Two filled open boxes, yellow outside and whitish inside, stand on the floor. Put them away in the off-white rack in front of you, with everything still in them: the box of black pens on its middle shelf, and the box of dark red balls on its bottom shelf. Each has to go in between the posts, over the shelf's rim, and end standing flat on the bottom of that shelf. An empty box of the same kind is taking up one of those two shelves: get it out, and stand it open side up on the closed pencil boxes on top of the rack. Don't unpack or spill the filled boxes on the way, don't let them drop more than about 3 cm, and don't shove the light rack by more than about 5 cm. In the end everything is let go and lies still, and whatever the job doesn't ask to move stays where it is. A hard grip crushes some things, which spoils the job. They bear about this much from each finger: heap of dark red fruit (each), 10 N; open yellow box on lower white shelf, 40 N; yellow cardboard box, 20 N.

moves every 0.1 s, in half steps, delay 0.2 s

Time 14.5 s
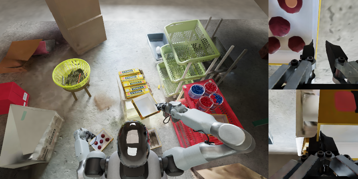C558 R542771389469575558409494458002e609658290 L395899356519595526424498565019e416803258

R479482561504508498499
R475488562504506498499
R474492570502506498499
R476494565502506498499
R476494567501506496499e444490555
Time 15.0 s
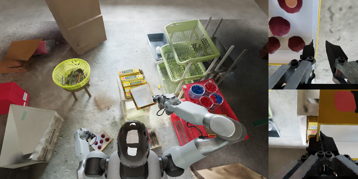C558 R536767405473574562407496464002e600655301 L395899356519595526424498565019e416803258

R472498570500506496499e439492558
R474496570500506496499
R476498569500506496499
R473500572500506496499
R472500570500506496499
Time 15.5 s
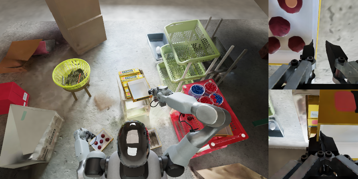C558 R530767420479575562405499469002e588655314 L395899356519595526424498565019e416803258

R472500570498506496499
R472500570
R476496565500504498499
R485498544
R486502536502504498499
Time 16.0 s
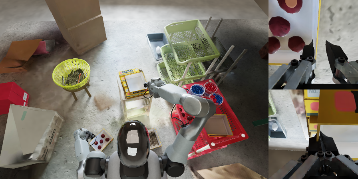C558 R524768436483578561403500474002e578658326 L395899356519595526424498565019e416803258

R488508532e496524529
R485508528e504528530
R489506526498502500499
R494502517
R495504511
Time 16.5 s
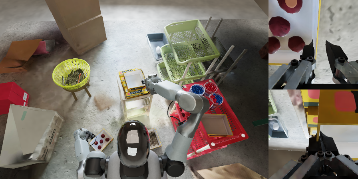C558 R521769443486578561403501476002e576663332 L395899356519595526424498565019e416803258

R497510504e515518510
R496514502e518520512
R496512502
R498510502
R500508504
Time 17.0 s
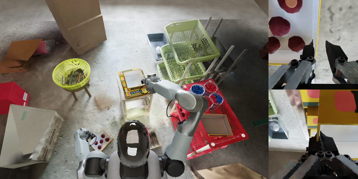C558 R520772444486578561403501476002e577666334 L395899356519595526424498565019e416803258

R500506504
R500504502e513512506
Re513510504
hold
hold
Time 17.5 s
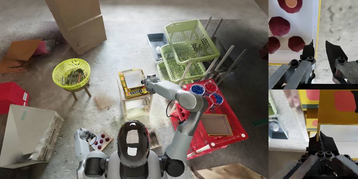C558 R520773444486578561403501476002e578667335 L395899356519595526424498565019e416803258

hold
R500502500500500500517
R500502500500500500517
R500500502500500500514
R500498502502500500506
hold
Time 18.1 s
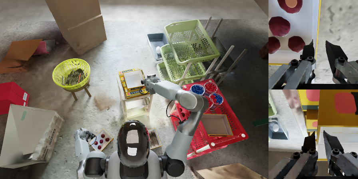C558 R520773444486578561403501476017e578668336 L395899356519595526424498565019e416803258

hold
hold
hold
R504474483
R508448467
R513440456
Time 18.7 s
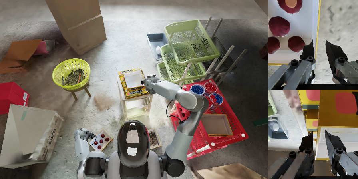C558 R521772443486578561403501476018e579666333 L395899356519595526424498565019e416803258

R514448452502500498500
R525482444507500495500
R535510439511500491500
R535532439507500491500
R529530442509498491500
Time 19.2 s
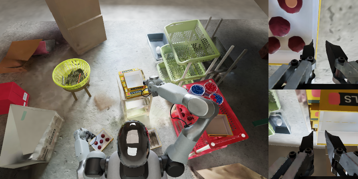C558 R526762432489574566403506477018e585659323 L395899356519595526424498565019e416803258

R537530441511500491500
R536536435509500491500
R537538437505500493500
R537542439503498496500e512494480
R537540445503498496500e510494483
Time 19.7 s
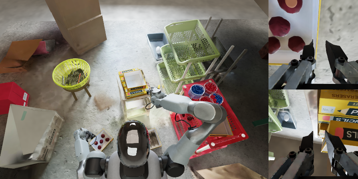C558 R534769418494568573404515478018e591658317 L395899356519595526424498565019e416803258

R537544445
R539546445498498500500
R538544447
R538546449494500503500
R536548451492498503500
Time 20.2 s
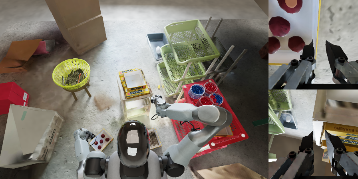C558 R543778406493567574404517476018e596659313 L395899356519595526424498565019e416803258

R538546453492498503500
R538546453492498503500
R538550453491498505500e521508487
R539550455491498505500
R541550457491498505500
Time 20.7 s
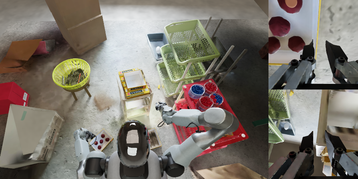C558 R551790395488571569405512472018e603662310 L395899356519595526424498565019e416803258

R539550455489498507500
R539550457487498508500
R539548459489498507500
R541550459491500505500
R539548459491500505500e512512501
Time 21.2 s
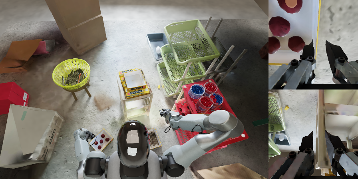C558 R560802384481576562406503467018e609665307 L395899356519595526424498565019e416803258

R537548455491498505500
R539550455490498503500
R535548455492500503500
R531546454494500503500
R530548446494498503500
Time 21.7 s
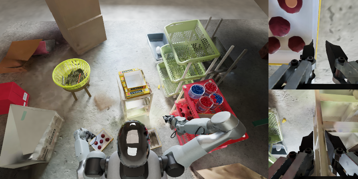C558 R567813373476580556406497465018e613670306 L395899356519595526424498565019e416803258

R528544450
R526542448
R523542443500500500500
R517540441
R514536438504502500500
